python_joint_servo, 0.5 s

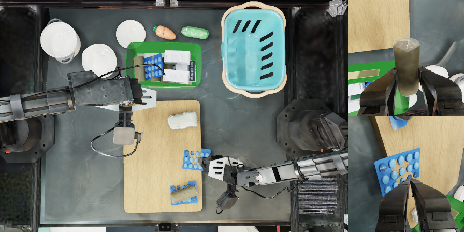R joints 27 -1 51 -74 20 12, -97 -111 53, 5 62 -78, 13 77 62, 0. L joints 12 9 5 2 85 102, 86 110 149, -1 15 -99, 1 99 15, 26. Camera 16 -9 868, 4 -2 -100, 0 -100 2
right.servo_j([0.473, -0.026, 0.889, -1.291, 0.354, 0.212])
right.gripper.move(0.000)
left.servo_j([0.203, 0.164, 0.091, 0.033, 1.478, 1.784])
left.gripper.move(0.026)

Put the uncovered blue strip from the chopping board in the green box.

right.servo_j([0.610, -0.060, 1.058, -1.727, 0.466, 0.705])
left.gripper.move(0.015)
